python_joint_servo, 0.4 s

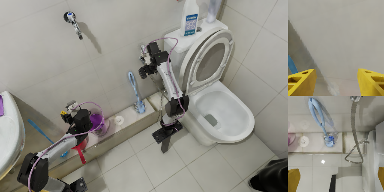R joints -12 78 98 -82 -5 -11, 283 -397 556, 48 -1 -88, 0 -100 1, 94. L joints -56 92 56 21 -75 0, 344 131 502, 94 34 -7, 31 -91 -26, 50. Camera -320 -23 1368, 48 -26 -84, -53 -85 -5
right.servo_j([-0.216, 1.359, 1.713, -1.430, -0.093, -0.194])
right.gripper.move(0.094)
left.servo_j([-0.970, 1.604, 0.974, 0.359, -1.305, 0.004])
left.gripper.move(0.050)

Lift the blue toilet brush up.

left.servo_j([-0.901, 1.891, 0.782, 0.779, -1.330, -0.175])
